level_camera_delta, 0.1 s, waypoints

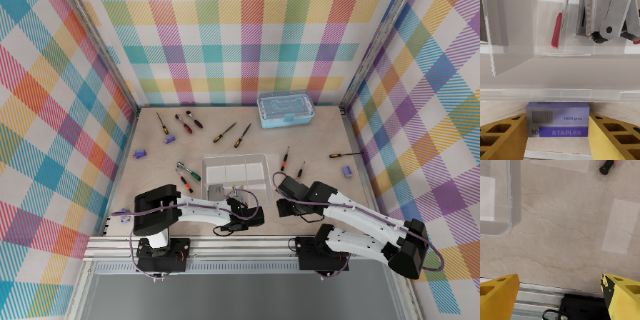R 195 841 288, -4 97 25, 99 0 17, 75. L -31 930 254, -3 97 22, 99 1 10, 50. Camera 950, 0 86 51, 100 1 0

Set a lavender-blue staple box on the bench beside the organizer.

R500500500501500501501 L506503502498500501520
